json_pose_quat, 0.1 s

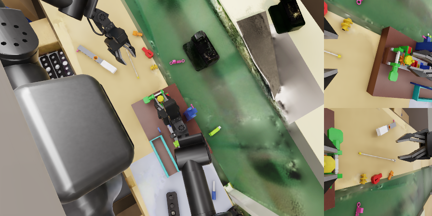R 279 101 127, 2 86 -52, 100 -3 -1, 35. L 239 334 151, 16 -60 -79, -97 -26 1, 47. Camera 192 -67 973, 8 16 -98, 88 -48 0
{"right": {"position": [0.279, 0.101, 0.127], "rotation": [0.346, -0.625, -0.605, -0.350], "gripper": 0.035}, "left": {"position": [0.239, 0.334, 0.151], "rotation": [0.200, 0.751, -0.574, 0.257], "gripper": 0.047}}

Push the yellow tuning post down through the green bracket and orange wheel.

{"right": {"position": [0.280, 0.102, 0.130], "rotation": [0.346, -0.625, -0.605, -0.352], "gripper": 0.042}}
